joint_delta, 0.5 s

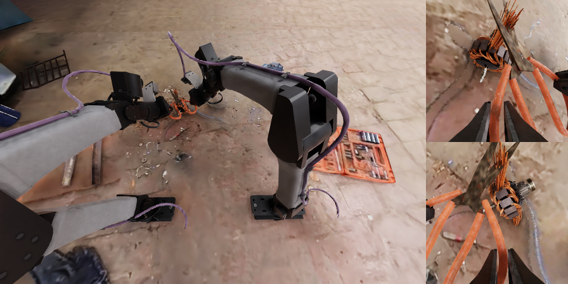R joints 31 125 103 -38 -25 -10, 426 82 127, 19 59 -78, 76 -59 -27, 9. L joints -3 86 51 -16 15 -24, 385 182 132, 60 -30 -74, 11 -89 45, 11. Camera 57 -2 560, 37 -1 -93, -2 -100 0

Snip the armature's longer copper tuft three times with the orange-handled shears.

R483531504494463450491 L514532497500535529489
